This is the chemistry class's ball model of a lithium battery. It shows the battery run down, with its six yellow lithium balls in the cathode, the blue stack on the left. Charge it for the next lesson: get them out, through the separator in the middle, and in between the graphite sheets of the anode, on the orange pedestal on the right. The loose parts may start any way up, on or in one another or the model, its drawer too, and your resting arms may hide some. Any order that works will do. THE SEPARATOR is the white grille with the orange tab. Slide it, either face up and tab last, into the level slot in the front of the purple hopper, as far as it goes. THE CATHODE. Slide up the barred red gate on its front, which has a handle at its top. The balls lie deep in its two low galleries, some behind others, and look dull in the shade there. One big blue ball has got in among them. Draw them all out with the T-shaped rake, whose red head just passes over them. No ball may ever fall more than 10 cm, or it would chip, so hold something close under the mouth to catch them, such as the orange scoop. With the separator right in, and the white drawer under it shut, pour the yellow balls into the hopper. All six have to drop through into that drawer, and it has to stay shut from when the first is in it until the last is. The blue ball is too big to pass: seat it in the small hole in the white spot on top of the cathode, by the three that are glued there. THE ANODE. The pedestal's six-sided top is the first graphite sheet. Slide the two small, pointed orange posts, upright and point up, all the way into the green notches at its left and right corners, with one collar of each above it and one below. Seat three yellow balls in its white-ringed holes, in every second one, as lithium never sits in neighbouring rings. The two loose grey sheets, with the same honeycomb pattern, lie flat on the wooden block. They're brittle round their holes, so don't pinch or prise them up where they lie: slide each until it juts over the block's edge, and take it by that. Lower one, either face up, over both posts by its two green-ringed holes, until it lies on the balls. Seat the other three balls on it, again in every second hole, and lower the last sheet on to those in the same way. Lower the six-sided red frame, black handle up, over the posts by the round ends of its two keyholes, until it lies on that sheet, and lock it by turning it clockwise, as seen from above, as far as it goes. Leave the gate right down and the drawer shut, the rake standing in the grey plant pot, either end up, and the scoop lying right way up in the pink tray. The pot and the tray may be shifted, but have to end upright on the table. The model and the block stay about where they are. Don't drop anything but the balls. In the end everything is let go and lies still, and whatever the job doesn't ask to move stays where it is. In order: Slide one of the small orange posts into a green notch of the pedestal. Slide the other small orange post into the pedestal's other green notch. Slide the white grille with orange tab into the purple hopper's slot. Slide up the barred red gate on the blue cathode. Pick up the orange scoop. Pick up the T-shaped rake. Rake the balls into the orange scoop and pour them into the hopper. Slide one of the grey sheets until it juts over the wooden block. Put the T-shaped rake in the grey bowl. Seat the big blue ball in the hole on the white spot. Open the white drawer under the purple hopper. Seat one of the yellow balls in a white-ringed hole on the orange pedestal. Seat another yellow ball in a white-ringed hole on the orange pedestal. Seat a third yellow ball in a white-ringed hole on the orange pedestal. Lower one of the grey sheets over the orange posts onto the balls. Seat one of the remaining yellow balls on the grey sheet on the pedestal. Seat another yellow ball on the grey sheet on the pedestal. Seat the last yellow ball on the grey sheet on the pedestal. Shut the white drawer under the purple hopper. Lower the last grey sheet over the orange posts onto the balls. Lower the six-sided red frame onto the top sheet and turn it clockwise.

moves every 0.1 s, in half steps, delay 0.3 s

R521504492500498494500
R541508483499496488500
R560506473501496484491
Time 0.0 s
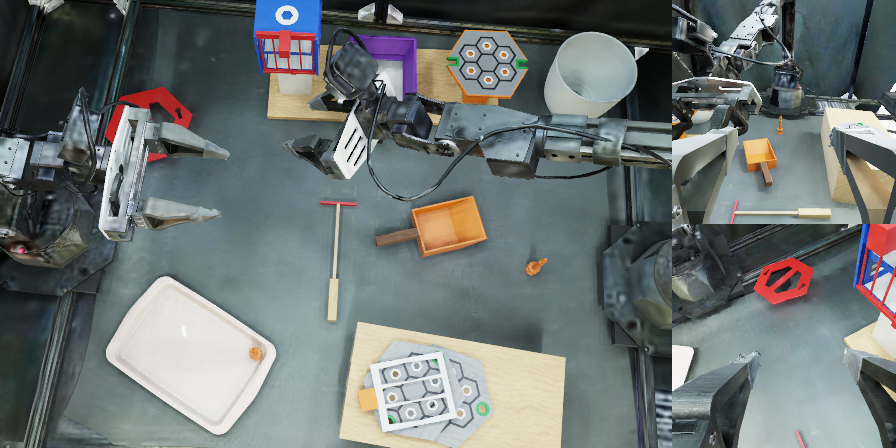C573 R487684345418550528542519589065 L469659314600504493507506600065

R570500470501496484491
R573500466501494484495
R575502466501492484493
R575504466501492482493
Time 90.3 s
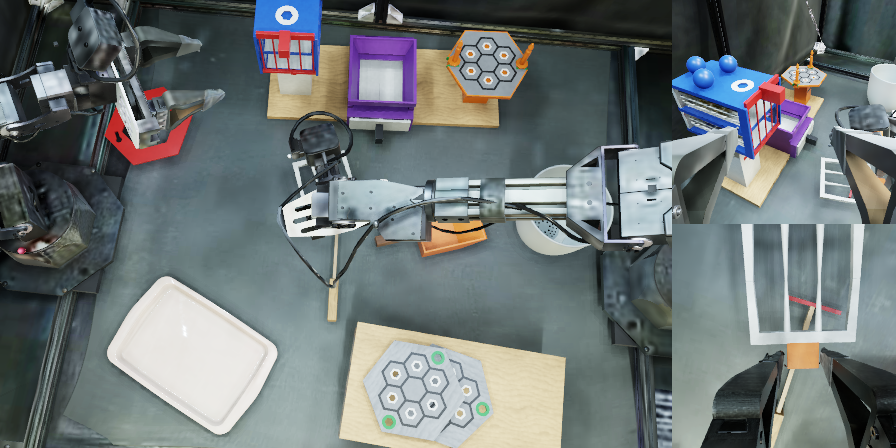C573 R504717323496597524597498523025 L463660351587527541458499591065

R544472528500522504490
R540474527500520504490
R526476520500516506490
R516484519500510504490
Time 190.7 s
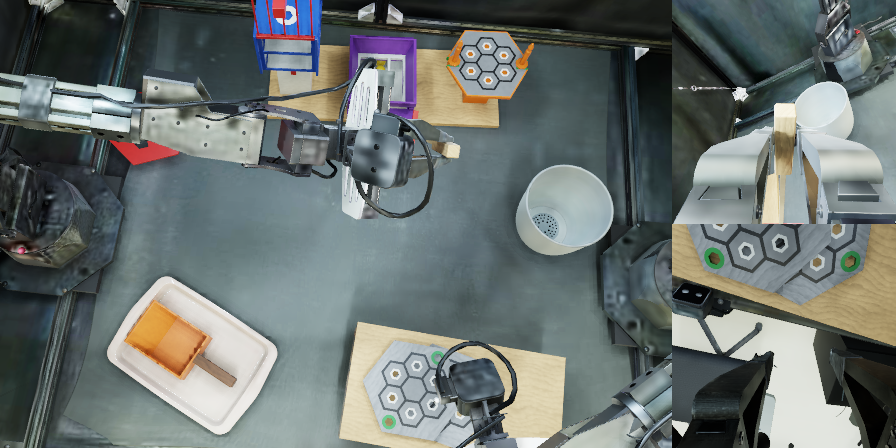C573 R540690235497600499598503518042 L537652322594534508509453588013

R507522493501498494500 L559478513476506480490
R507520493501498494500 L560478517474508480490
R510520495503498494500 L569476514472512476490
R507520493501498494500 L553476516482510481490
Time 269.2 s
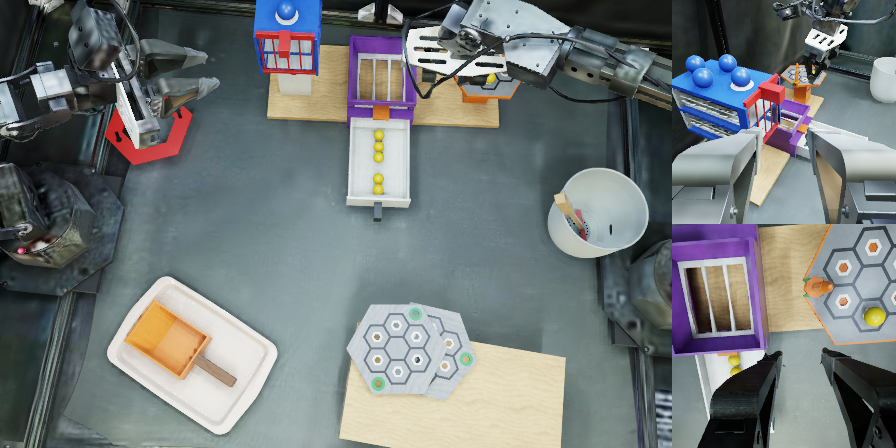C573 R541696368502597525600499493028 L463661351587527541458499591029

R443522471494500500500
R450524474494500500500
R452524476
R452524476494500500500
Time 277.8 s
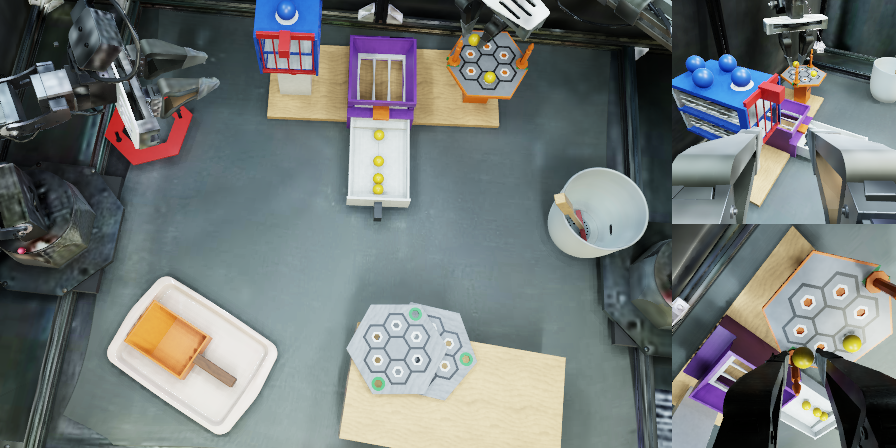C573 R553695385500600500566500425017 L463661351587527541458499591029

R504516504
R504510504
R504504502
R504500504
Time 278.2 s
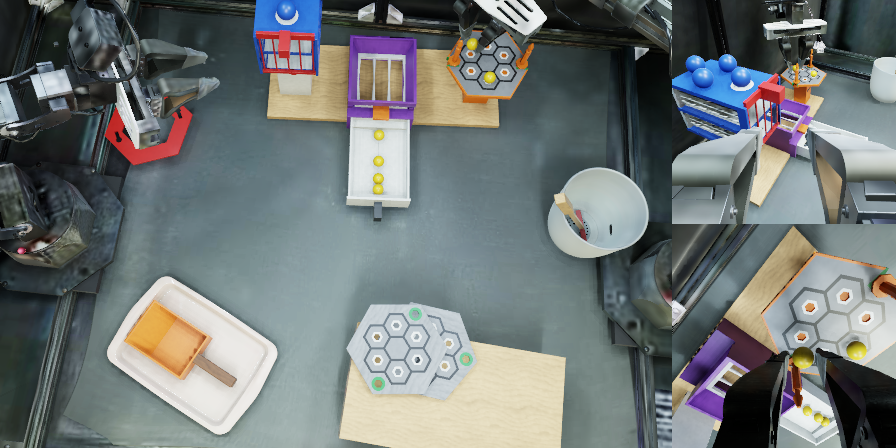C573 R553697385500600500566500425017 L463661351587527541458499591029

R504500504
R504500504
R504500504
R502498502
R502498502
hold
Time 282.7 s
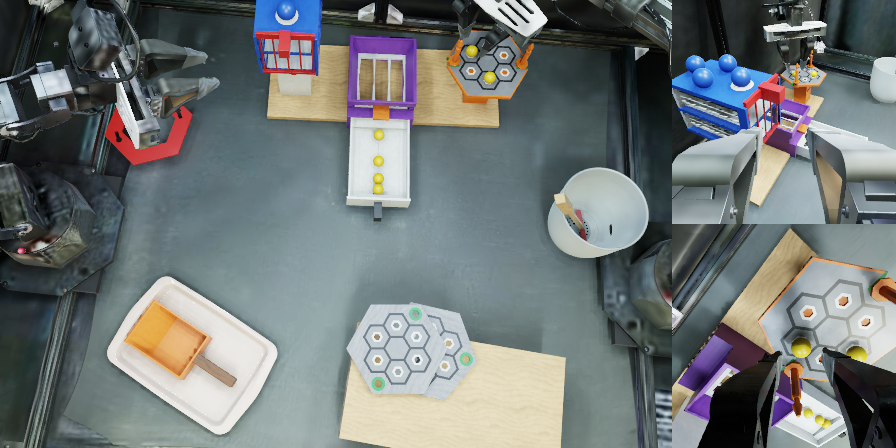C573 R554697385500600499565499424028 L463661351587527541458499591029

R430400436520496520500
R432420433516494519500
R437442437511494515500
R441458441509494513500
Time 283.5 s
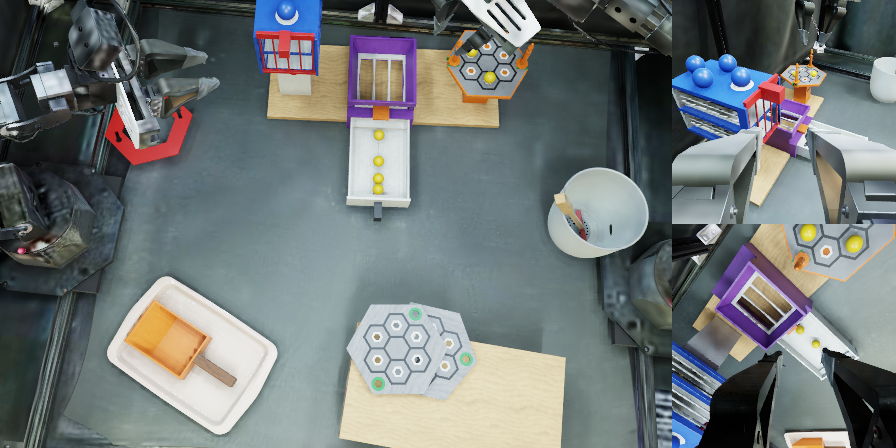C573 R536673368485598511566519427028 L463661351587527541458499591029

R464576457491500489500
R468584458489502487500
R480556472493500491500
R479558470493500489500
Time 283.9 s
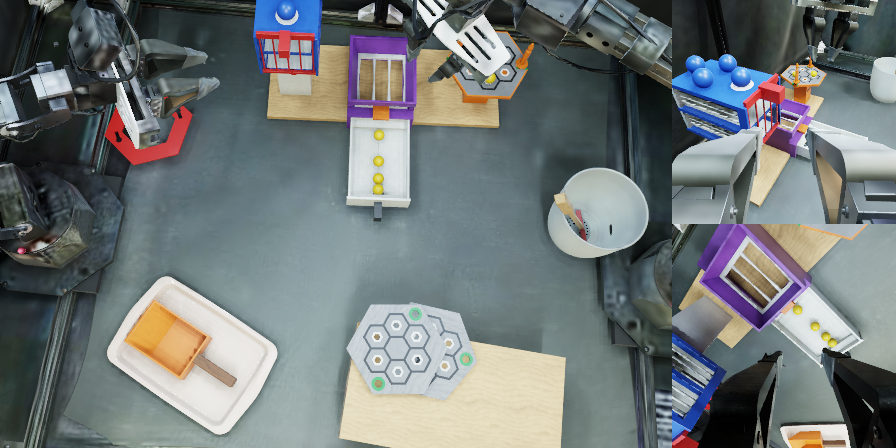C573 R529679361486599509566516427028 L463661351587527541458499591029

R477566468493502489500
R469576460493502489500
R477552470495500492500
R484552473495500492500
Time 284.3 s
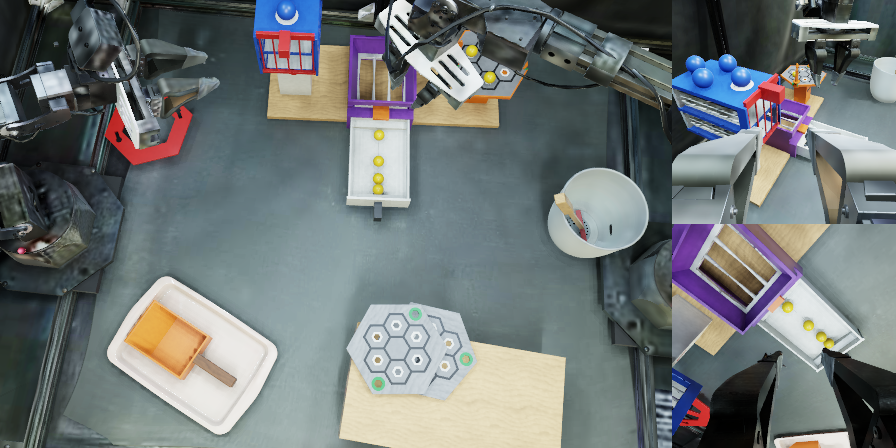C573 R525690356493600504566507425028 L463661351587527541458499591029

R484552479498502494500
R484554477498502494500
R488548477498500494500
R492538479498500494500
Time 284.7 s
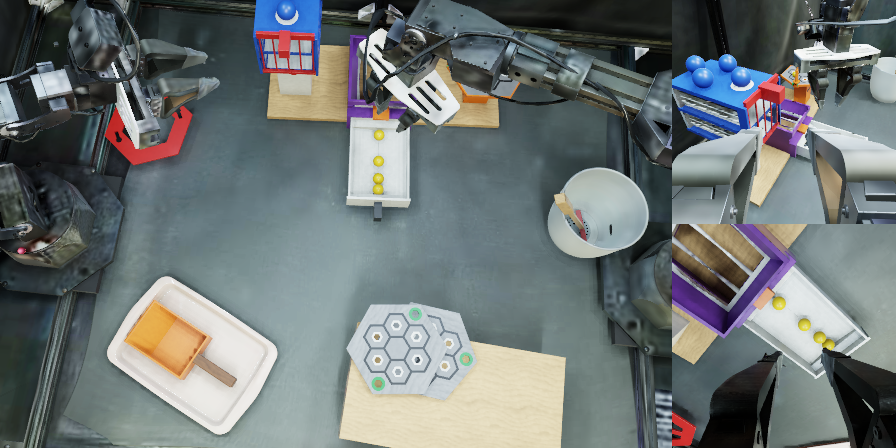C573 R521699353496600501565503424028 L463661351587527541458499591029

R499534484
R501530490
R503528490
R503528492
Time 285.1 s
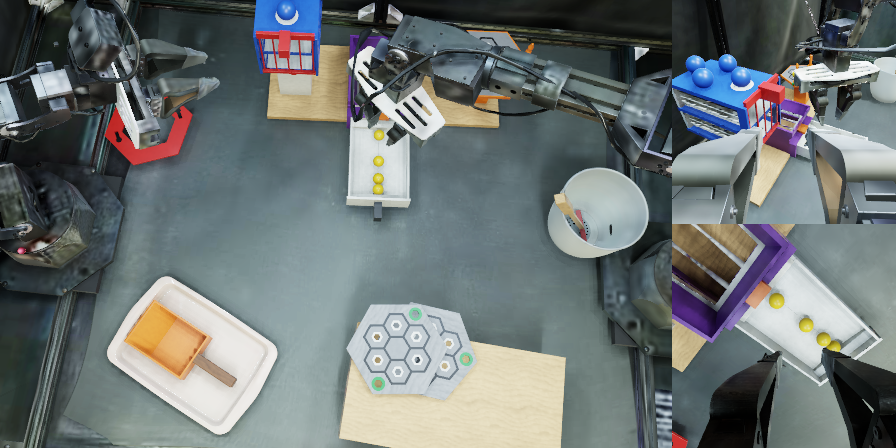C573 R519705351498600500565502424028 L463661351587527541458499591029

R505528490
R503528492
R503524490
R503518490
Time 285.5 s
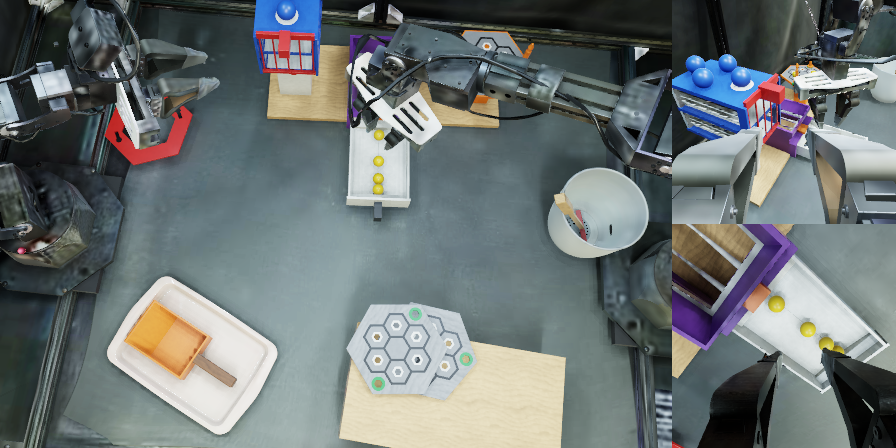C573 R518708351498600500565501424028 L463661351587527541458499591029

R503512490
R505510488
R505510490
R503508490
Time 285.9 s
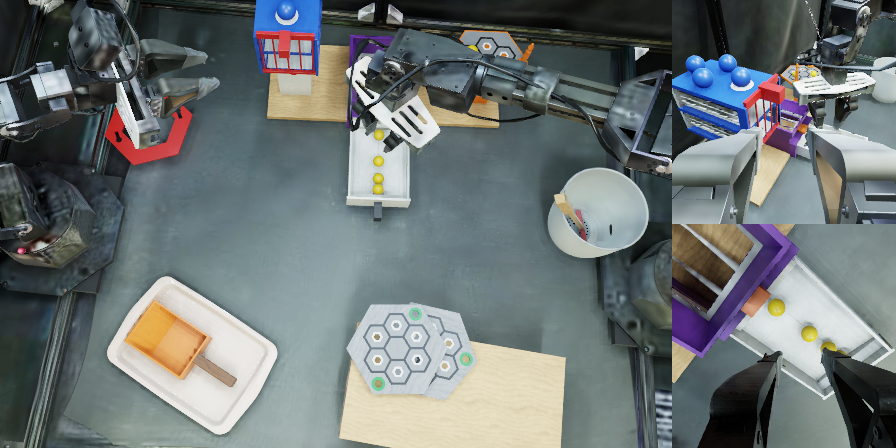C573 R518710351498600500565501424028 L463661351587527541458499591029

R503508490
R503506492
R502502496
hold
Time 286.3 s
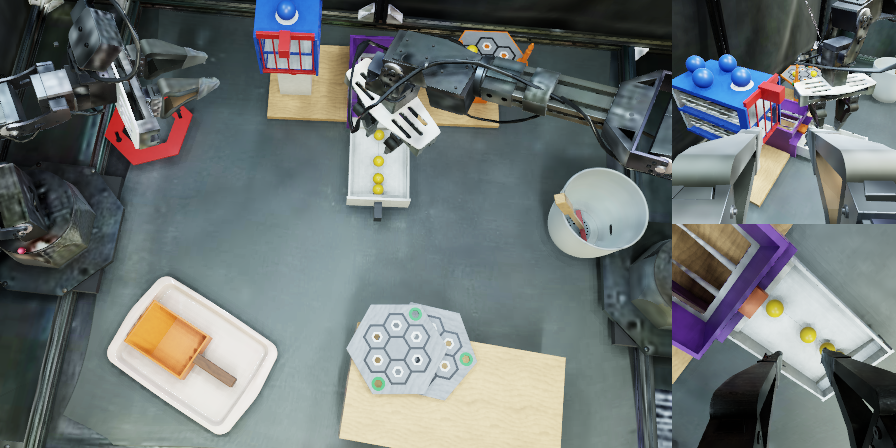C573 R519711350499600500565501424028 L463661351587527541458499591029

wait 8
R501512494509502489506
R501526488520502478506
R499534486518498480505
R493528491511496489500
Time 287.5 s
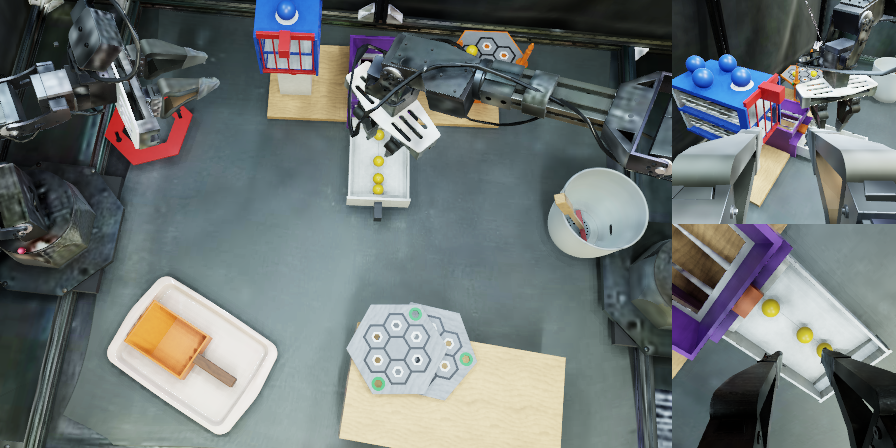C573 R519712350501600502564500423029 L463661351587527541458499591029

R496520502508500497500
R499516506
R499514506
R502518502
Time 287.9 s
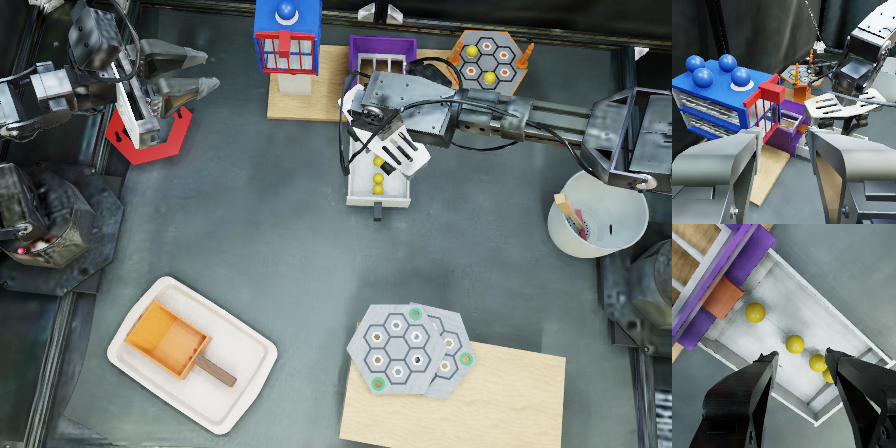C573 R519718347511599510565500424034 L463661351587527541458499591029

R502514502
R502514504
R500514502
R500514502
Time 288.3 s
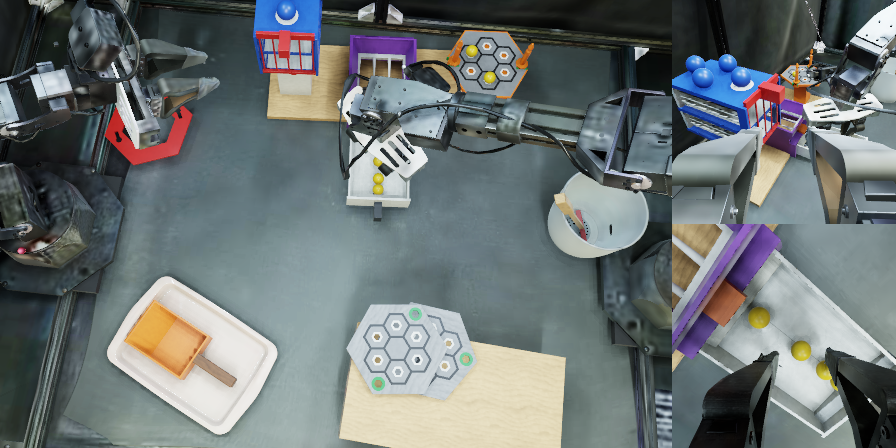C573 R519721347510599511564502423034 L463661351587527541458499591029

R502506502
hold
R500500500500500498477
R502502500500500498477
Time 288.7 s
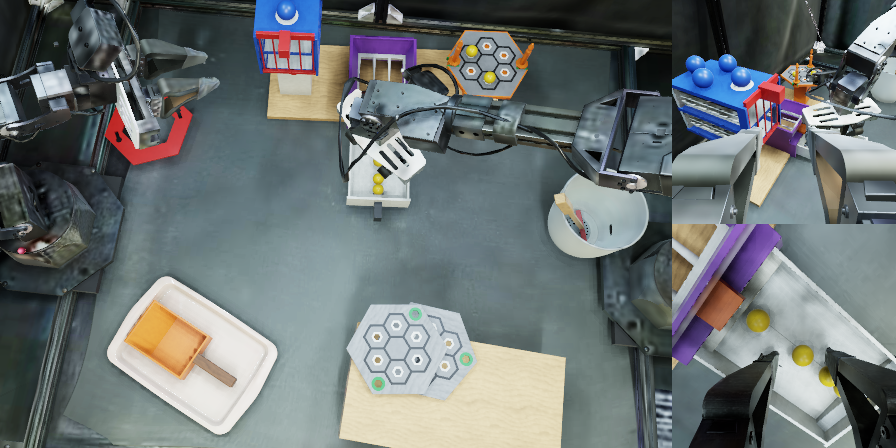C573 R519723347510599511564502424034 L463661351587527541458499591029

R500502502500500498487
R498498502500500500494
R500500502500500500494
R498500502500500500494
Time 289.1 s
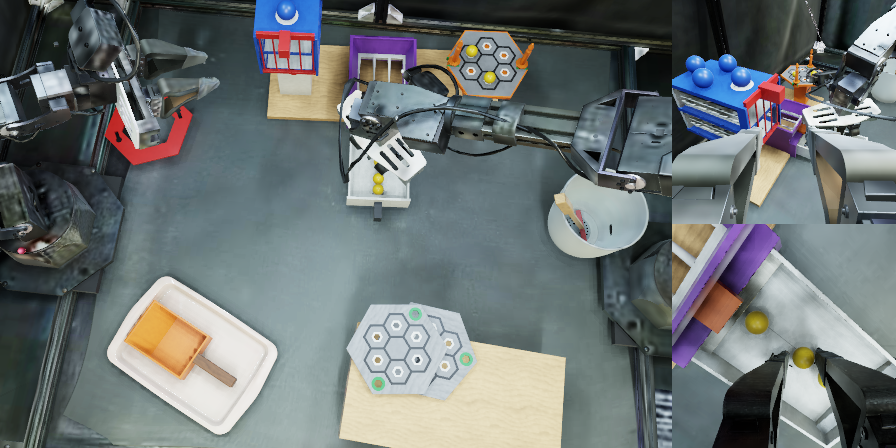C573 R519723347511599511564501424017 L463661351587527541458499591029

R500500502500500500504
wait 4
R500478500
R500458500
R502430506
R505412510
R531404532502510506500
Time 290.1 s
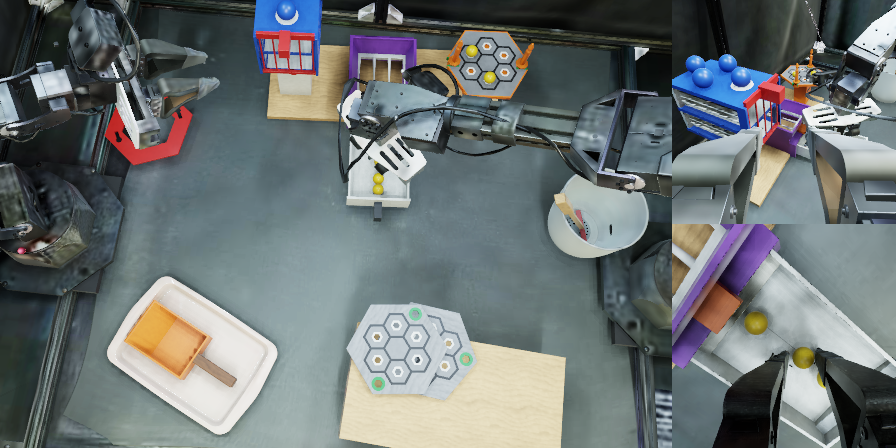C573 R520722347513599510564500423017 L463661351587527541458499591029

R556406552502518506500
R576408566505522508500
R588416567504524506500
R581430558502522504500
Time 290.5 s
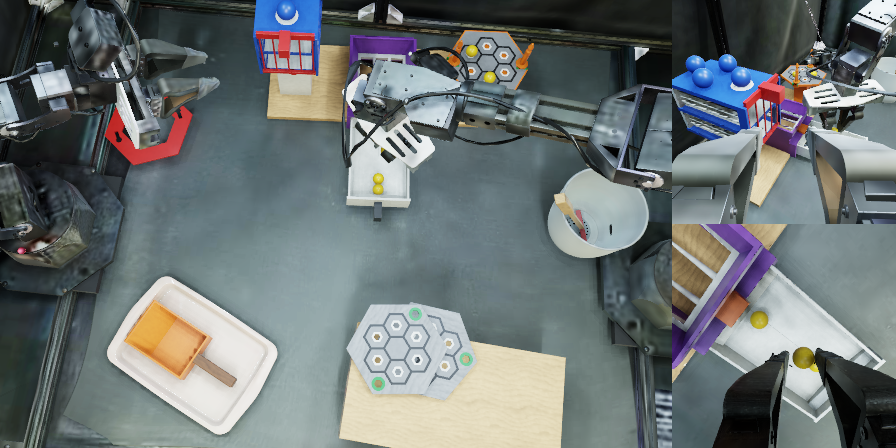C573 R522711349512599510562500422017 L463661351587527541458499591029

R574444550502520502500
R568454545502518502500
R568462545502518502500
R570468546500520500500
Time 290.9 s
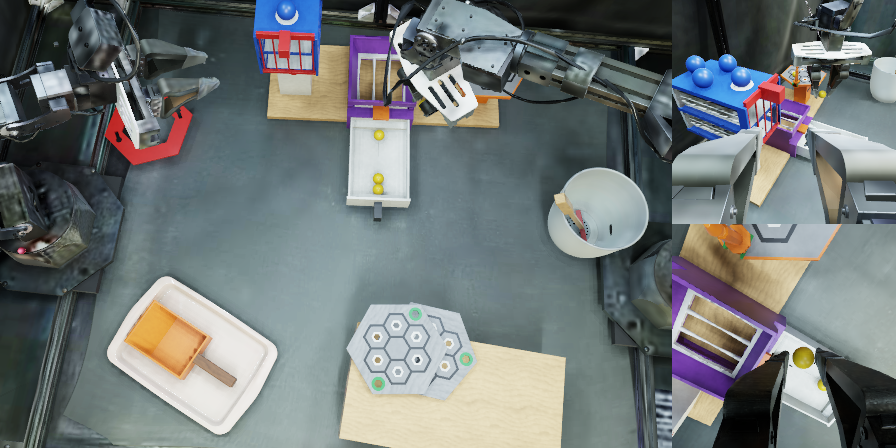C573 R537698362512599510549503413017 L463661351587527541458499591029

R570474548500520500500
R572480548498520498500
R572486546498520496500
R570490544498522496500
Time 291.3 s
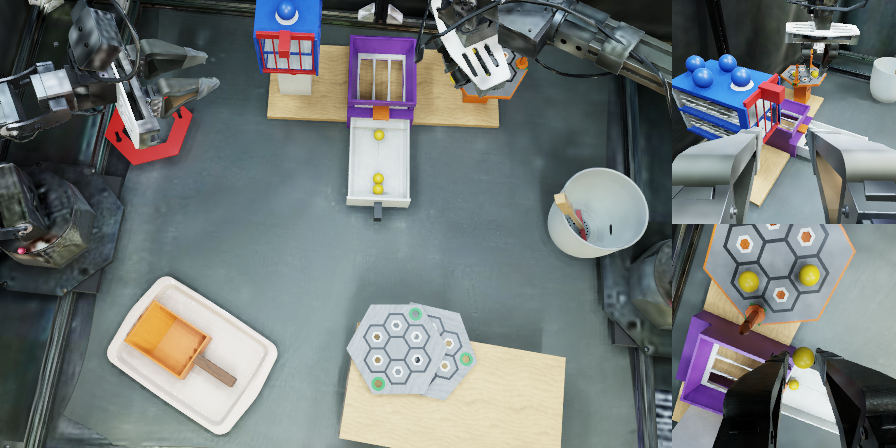C573 R547694370512599509539503408017 L463661351587527541458499591029

R547490530500514498500
R539494529500512500500
R534496525500512500500
R536500527500512500500
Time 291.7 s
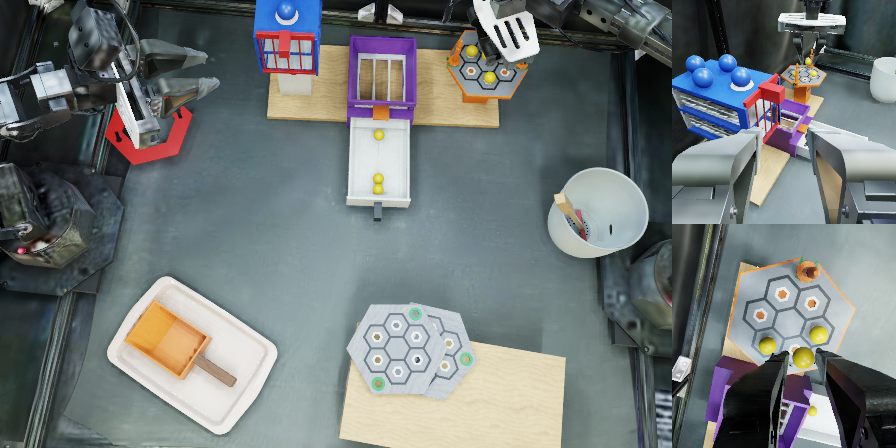C573 R560693379516599505526501404017 L463661351587527541458499591029

R534500525500510500500
R522500518500508500500
R511508509
R502512504
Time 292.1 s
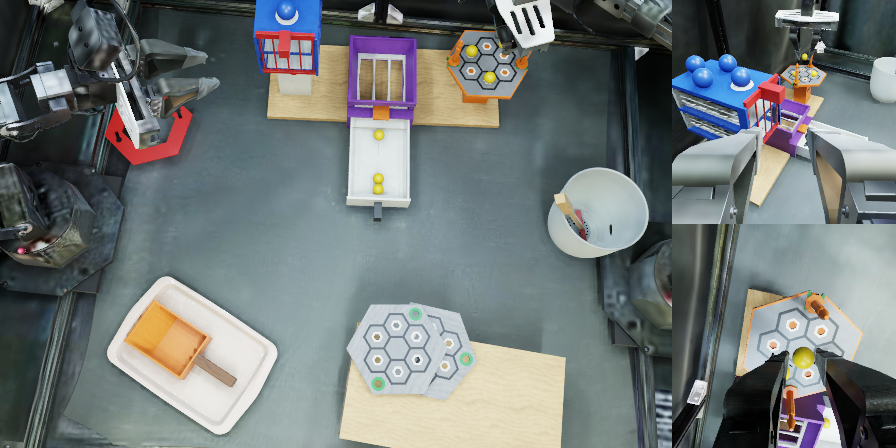C573 R565693383516599504520501402017 L463661351587527541458499591029

R500516502
R502520500
R504520498
R504520498
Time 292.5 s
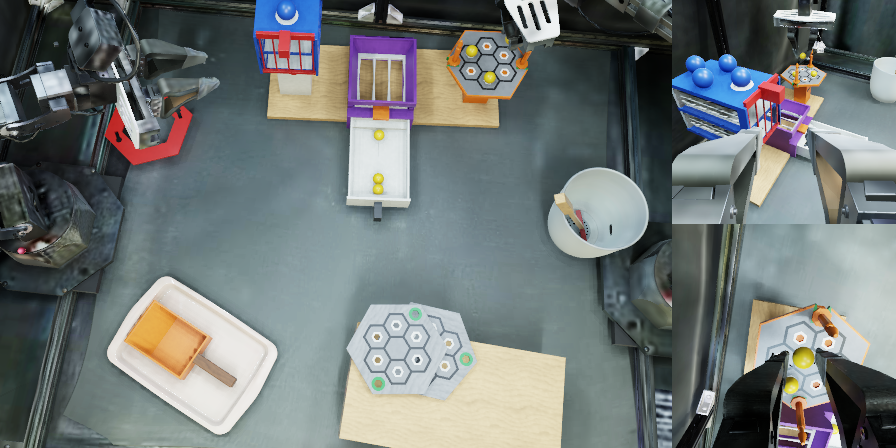C573 R567694384516599504518501402017 L463661351587527541458499591029

R504516498
R506512498
R504506498
R504504498
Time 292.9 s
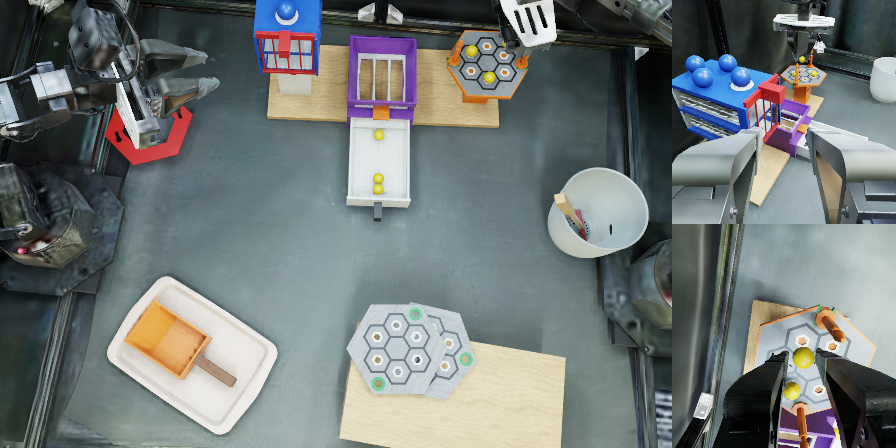C573 R566697385516599504519501402017 L463661351587527541458499591029

R506504498
R506506498
R504502500
hold
hold
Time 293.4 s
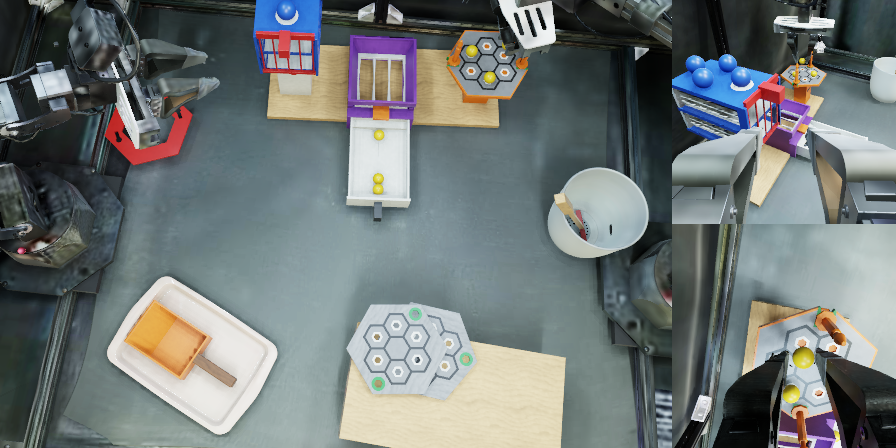C573 R567698384516599504519500402017 L463661351587527541458499591029

hold
R500508498
R500514500
R500514500
R498512500
R498514498
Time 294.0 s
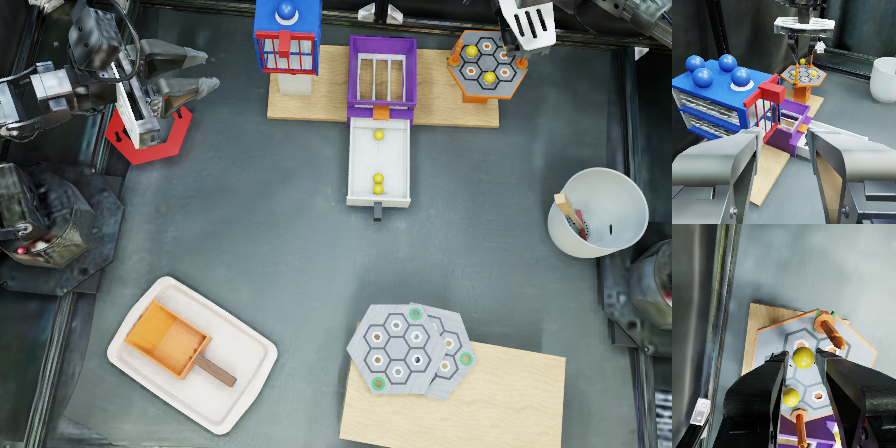C573 R567699384517599503518500402017 L463661351587527541458499591029

R498512500
R498512498
R500510498
R498506500
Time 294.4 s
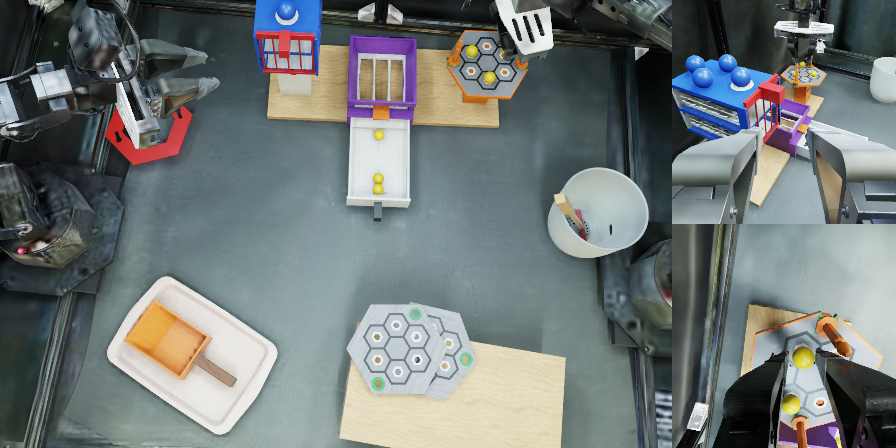C573 R567701384517599503518500402017 L463661351587527541458499591029

hold
hold
hold
hold
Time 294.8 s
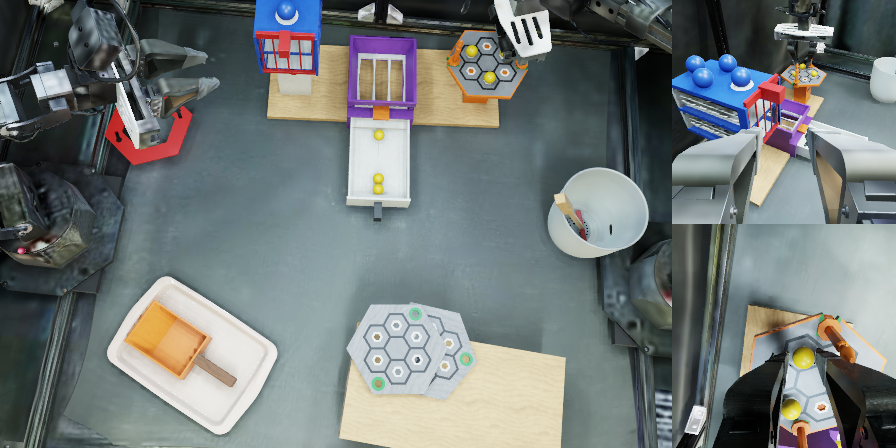C573 R567702384517599503518500402017 L463661351587527541458499591029

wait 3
R500502498498500500514
R500502498498500500511
R498498500500500500506
hold
hold
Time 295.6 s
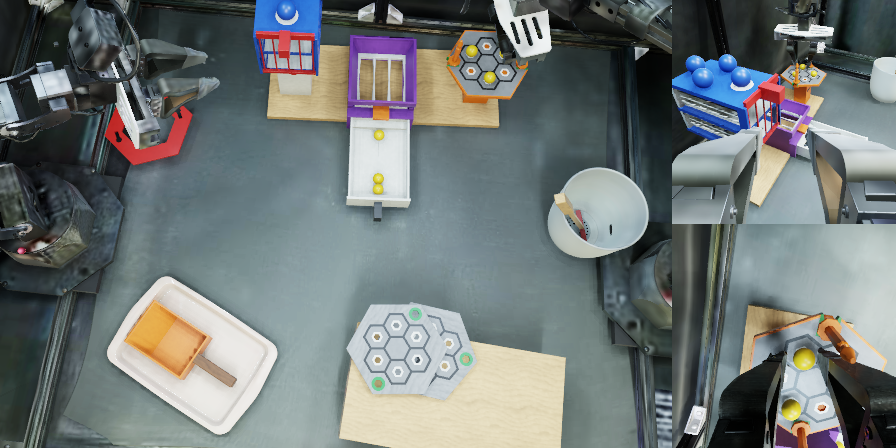C573 R567702384517599503518500402024 L463661351587527541458499591029

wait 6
R498480500
R500460500
R498438496
R494422495
R479434468488500503500
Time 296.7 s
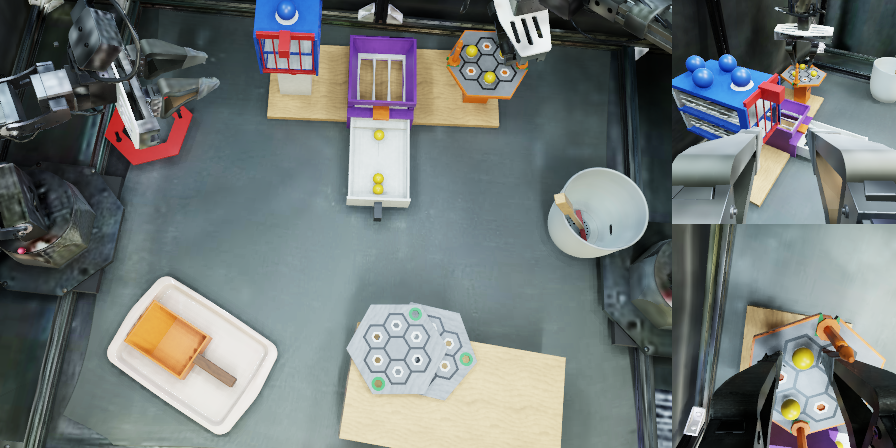C573 R567702384517598502518499402027 L463661351587527541458499591029

R463452441474502504500
R465472445476500504500
R463488443474502502500
R461494435470504502500
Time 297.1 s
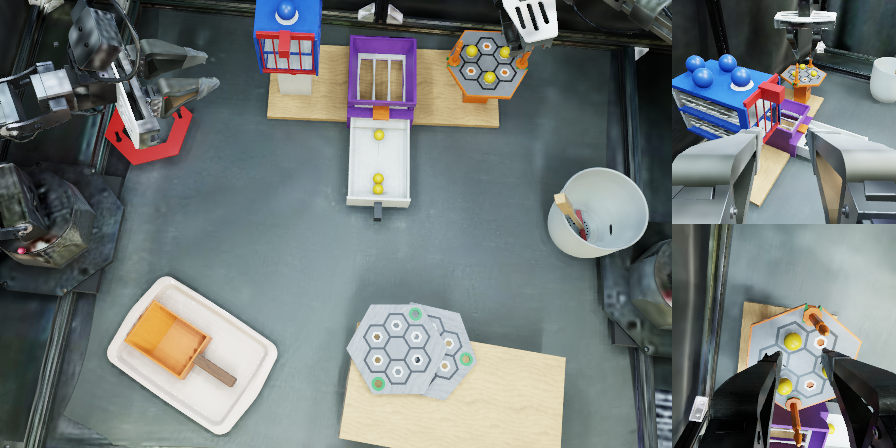C573 R566693381518598497516494401027 L463661351587527541458499591029

R463496439474504502500
R461496435472502502500
R458494429470504502500
R463492439472504502500
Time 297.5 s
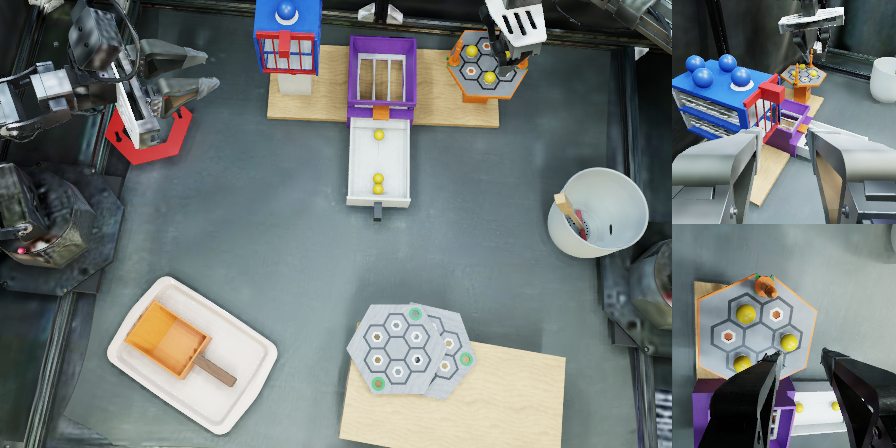C573 R560692371517596479513477404027 L463661351587527541458499591029

R461492435472504502500
R458494429468504503500
R462494435472502502500
R460494431472502502500
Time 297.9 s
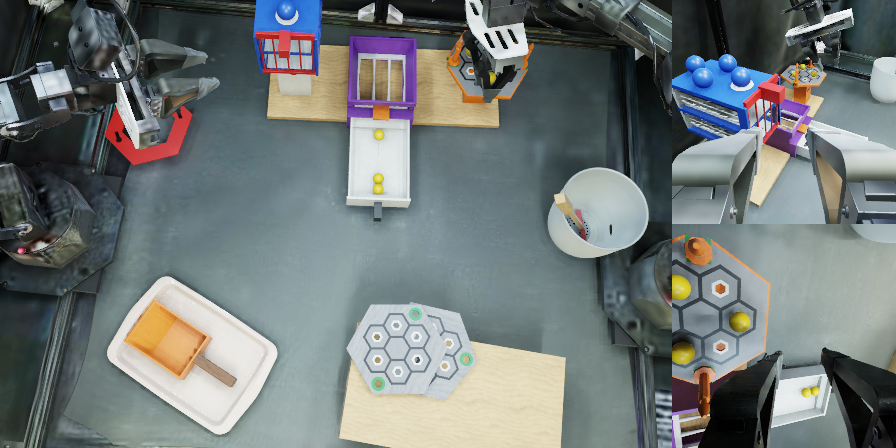C573 R554692359516591461510459409027 L463661351587527541458499591029

R458494427468504503500
R463494437472504502500
R462494433470504502500
R460492425466504503500
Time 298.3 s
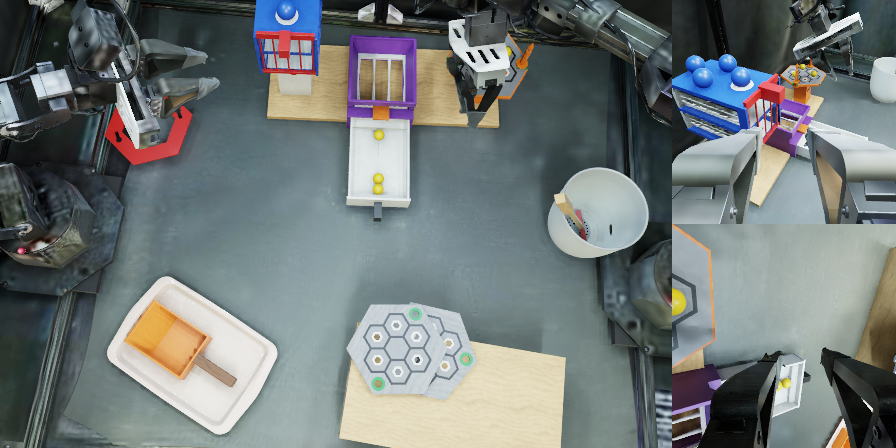C573 R547693348514582445508443418027 L463661351587527541458499591029

R466494433470504500500
R466494429468504501500
R464496425466504501500
R468496432470504500500
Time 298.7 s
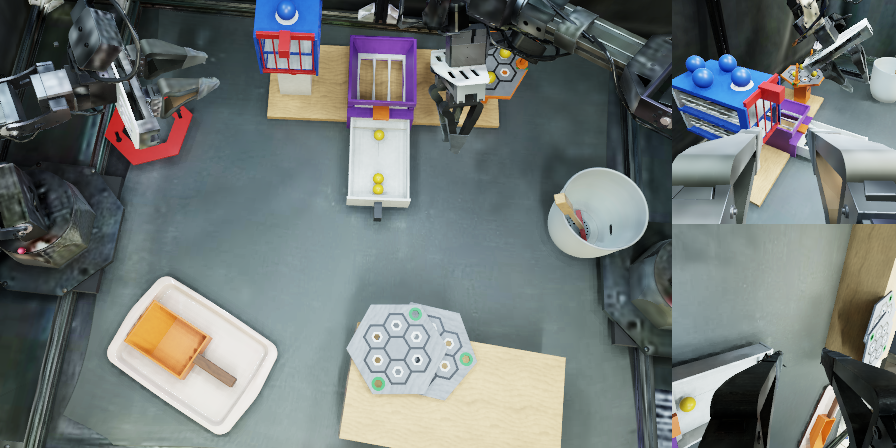C573 R541693338512572431506430429027 L463661351587527541458499591029

R466494429468504501500
R463492423464504501500
R468494430468504501500
R468492428468504499500
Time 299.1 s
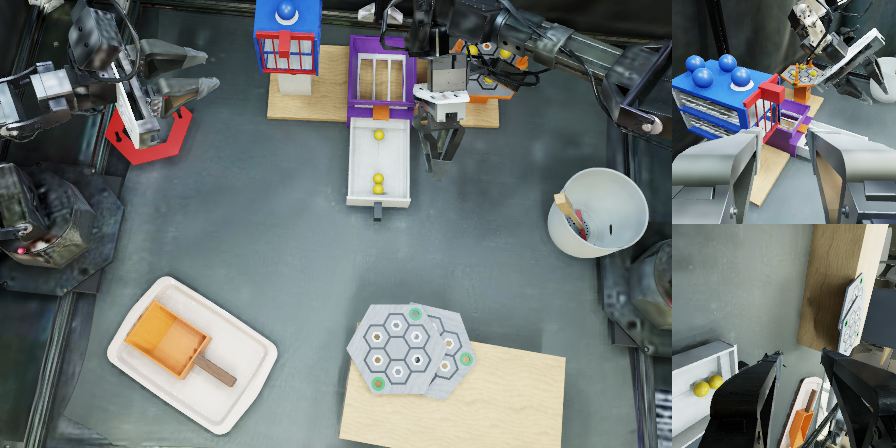C573 R535694327509559420504419441027 L463661351587527541458499591029

R462492427466506499500
R468494432470504498500
R466494431468504501500
R462494425466506501500
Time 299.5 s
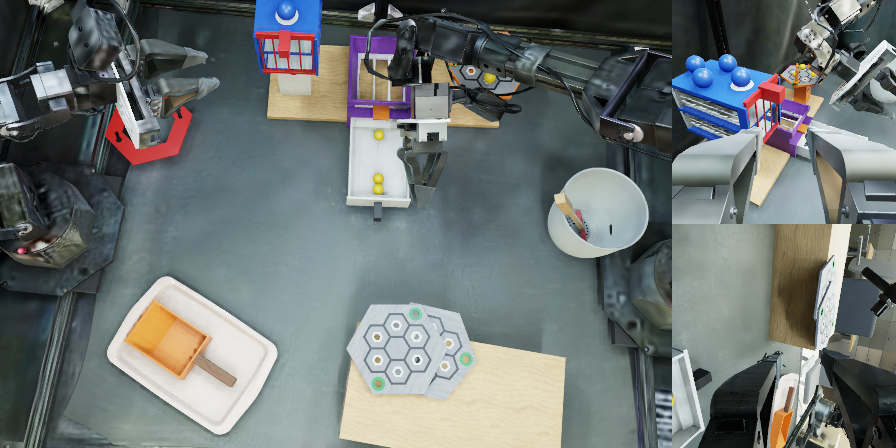C573 R529694316507542410503409458027 L463661351587527541458499591029

R466492435470506500500
R466492431468506499500
R464492431466506499500
R467492437468506499500
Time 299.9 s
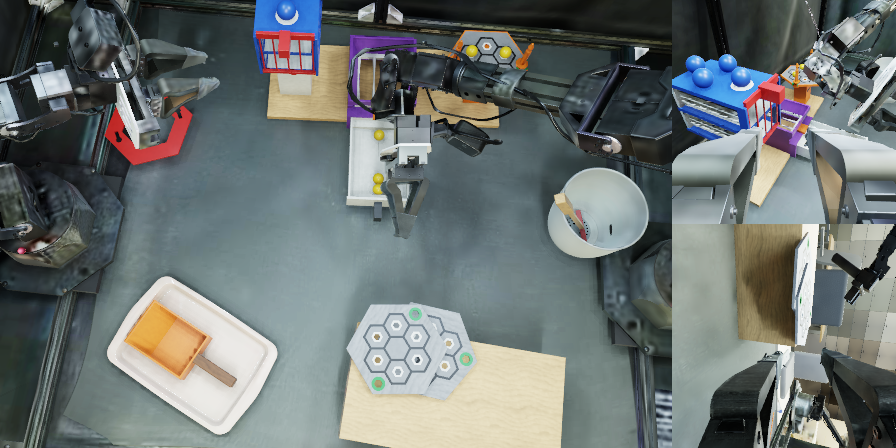C573 R523694306505528404502404472027 L463661351587527541458499591029

R473500444474504500500
R478504456478504500500
R481504463482504501500
R485502469486504501500
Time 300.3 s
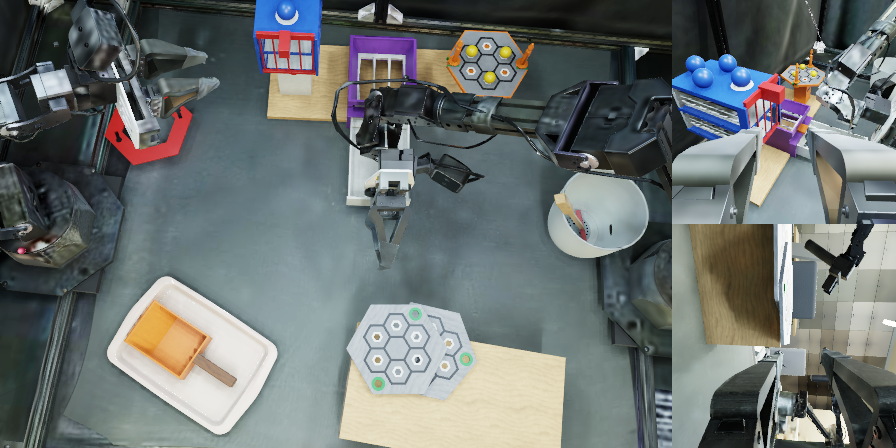C573 R517695295502509400501400491027 L463661351587527541458499591029

R492504481490502501500
R497508486494502500500
R499508490
R499506492
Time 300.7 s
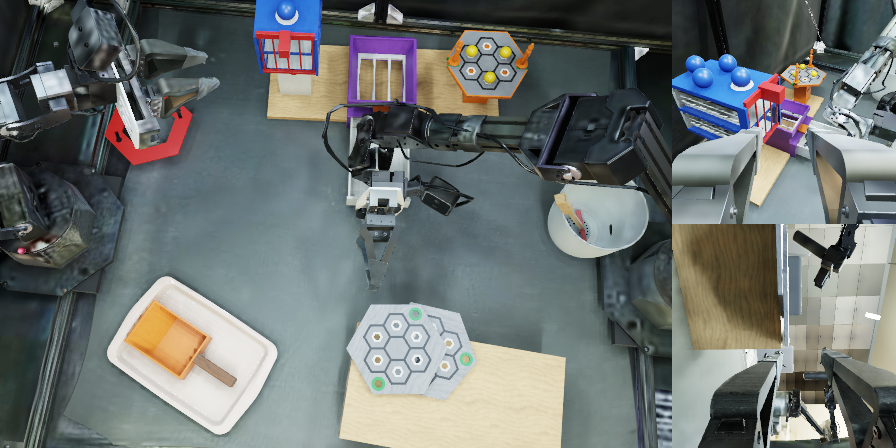C573 R515698291500503400501400497027 L463661351587527541458499591029

R501508490
R501508490
R499500490
R501496490
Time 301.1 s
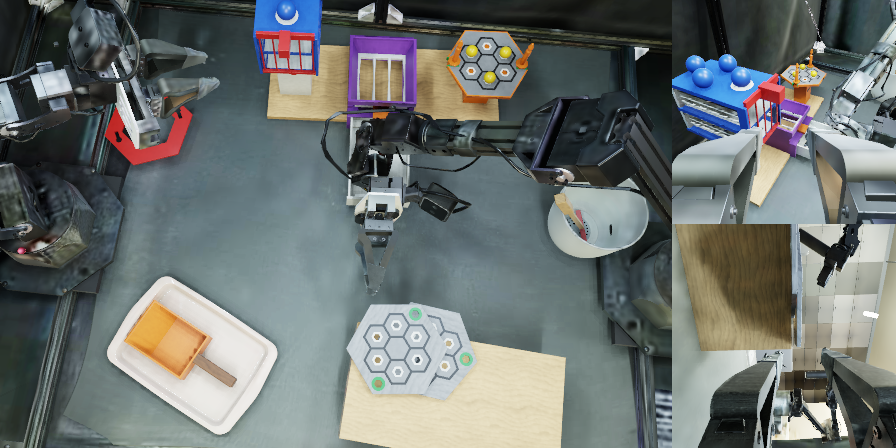C573 R514700290500501400500400499027 L463661351587527541458499591029

R501492494
R501490494
R500490494
R500490494
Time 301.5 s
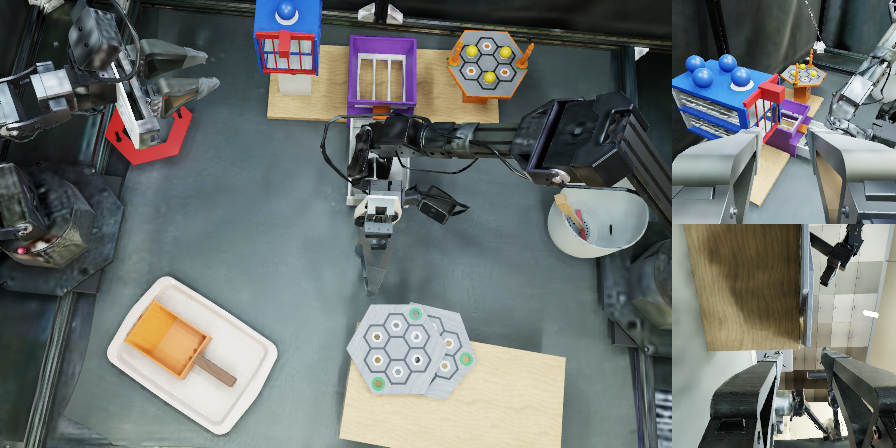C573 R514702290500501400500400499027 L463661351587527541458499591029

R500490494
R500490496
R502492498
R500494500
R500492500
R500494500
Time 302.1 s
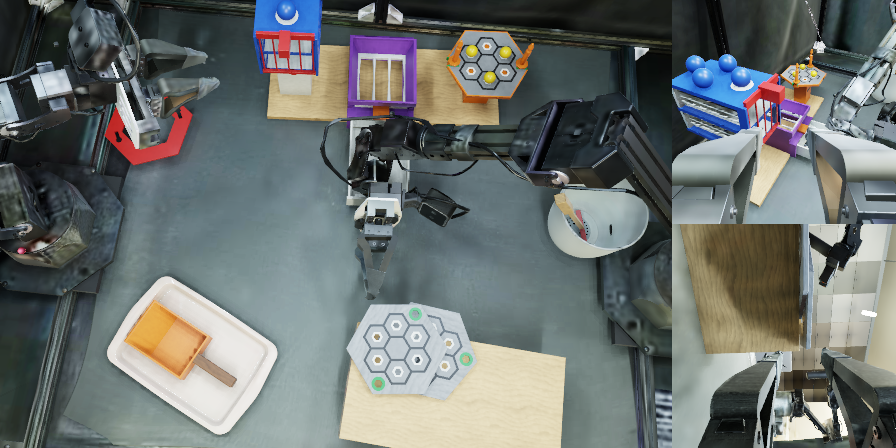C573 R514702289500500400500400500027 L463661351587527541458499591029

R500496502
hold
hold
hold
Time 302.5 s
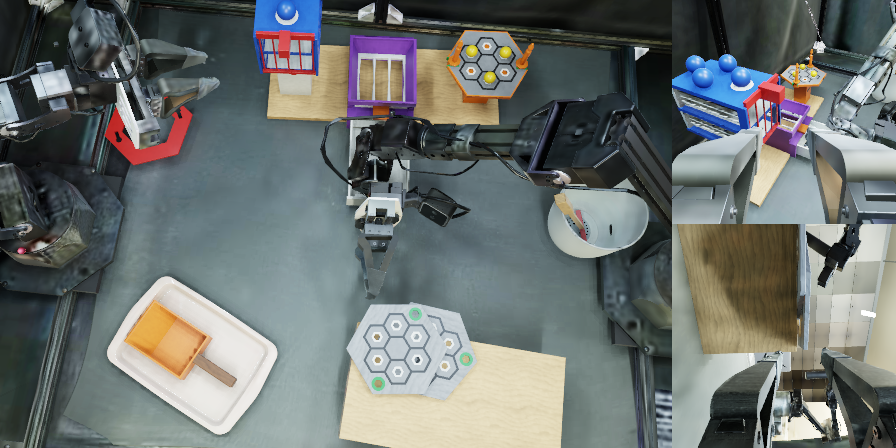C573 R514701289500500400501400500027 L463661351587527541458499591029

hold
R499498490
R500496480
R498496474498498500500
R498498474
R499498486
R497500488
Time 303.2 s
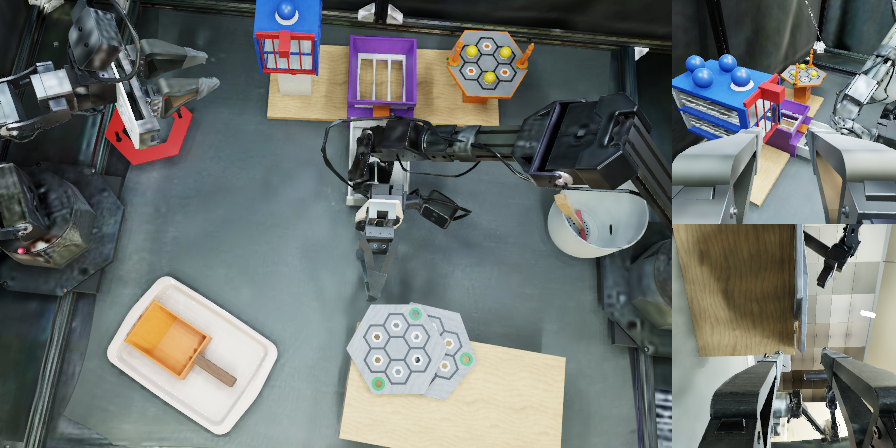C573 R514701287500500400501400500027 L463661351587527541458499591029

R497498486
R499502484
R499500482
R499502488
